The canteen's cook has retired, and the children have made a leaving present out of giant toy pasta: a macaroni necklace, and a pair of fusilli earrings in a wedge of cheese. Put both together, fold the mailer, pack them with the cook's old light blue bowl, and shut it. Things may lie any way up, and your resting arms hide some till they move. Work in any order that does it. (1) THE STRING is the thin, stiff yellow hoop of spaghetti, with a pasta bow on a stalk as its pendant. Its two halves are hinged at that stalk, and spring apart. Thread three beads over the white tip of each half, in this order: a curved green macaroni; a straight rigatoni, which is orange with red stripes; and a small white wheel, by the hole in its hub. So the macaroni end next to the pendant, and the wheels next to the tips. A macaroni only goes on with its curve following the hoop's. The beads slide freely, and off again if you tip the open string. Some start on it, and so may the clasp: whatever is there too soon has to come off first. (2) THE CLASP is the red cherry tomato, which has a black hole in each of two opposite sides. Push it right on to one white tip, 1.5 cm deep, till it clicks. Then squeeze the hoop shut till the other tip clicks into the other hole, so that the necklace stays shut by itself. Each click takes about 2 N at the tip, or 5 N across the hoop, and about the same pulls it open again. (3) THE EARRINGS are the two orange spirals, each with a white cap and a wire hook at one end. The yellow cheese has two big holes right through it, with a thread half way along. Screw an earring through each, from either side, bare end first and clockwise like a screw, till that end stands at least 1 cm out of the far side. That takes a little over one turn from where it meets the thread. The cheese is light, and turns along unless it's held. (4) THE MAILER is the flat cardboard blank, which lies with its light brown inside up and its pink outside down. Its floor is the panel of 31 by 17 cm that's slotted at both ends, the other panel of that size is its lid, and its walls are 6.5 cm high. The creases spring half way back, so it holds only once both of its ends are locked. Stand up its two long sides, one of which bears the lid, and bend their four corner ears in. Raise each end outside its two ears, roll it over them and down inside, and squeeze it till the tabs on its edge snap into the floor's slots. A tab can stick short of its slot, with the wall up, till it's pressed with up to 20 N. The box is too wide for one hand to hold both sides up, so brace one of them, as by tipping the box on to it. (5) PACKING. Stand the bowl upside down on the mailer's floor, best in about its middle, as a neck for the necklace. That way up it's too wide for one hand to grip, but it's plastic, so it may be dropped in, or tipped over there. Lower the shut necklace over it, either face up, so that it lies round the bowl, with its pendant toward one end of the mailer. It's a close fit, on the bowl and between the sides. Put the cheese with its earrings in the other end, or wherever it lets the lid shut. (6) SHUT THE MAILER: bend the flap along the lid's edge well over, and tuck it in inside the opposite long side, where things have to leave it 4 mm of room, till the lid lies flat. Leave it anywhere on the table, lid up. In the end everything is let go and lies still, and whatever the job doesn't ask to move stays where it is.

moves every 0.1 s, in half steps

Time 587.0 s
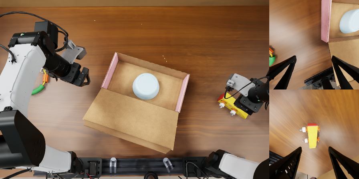C572 R602673295509599512560485578068 L450665312523597501591478465091

L407530473501510512500
L407532473501510512496
L409532473501510512500
L409532473501510512500
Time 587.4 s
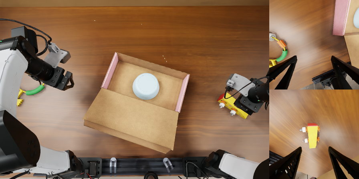C572 R602673295509599512560485578068 L433667310517598505592486463087

L411532472501512512500
L410532471500512510500
L412532470500510510500
L412534470500510510500
